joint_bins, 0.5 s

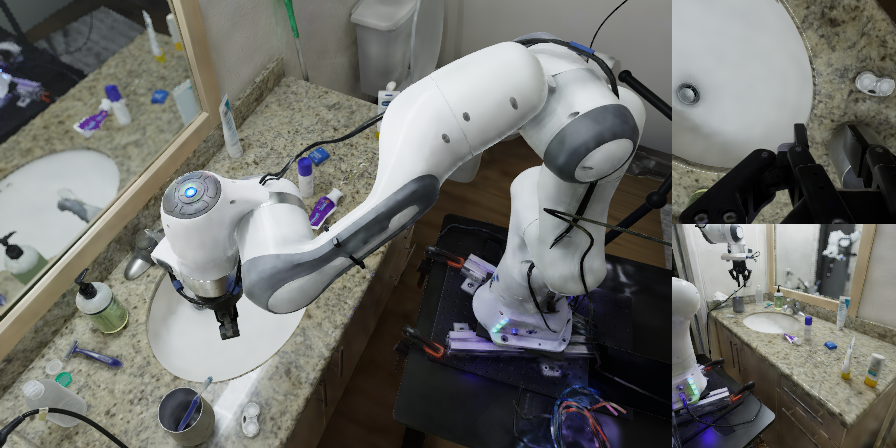R joints 24 6 10 -111 -2 120 -2, 499 328 220, 5 1 -100, -58 82 -2, 33. Camera 213 603 1000, 19 -55 -81, -95 -32 0

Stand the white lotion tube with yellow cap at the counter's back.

120 103 118 97 134 138 110 95
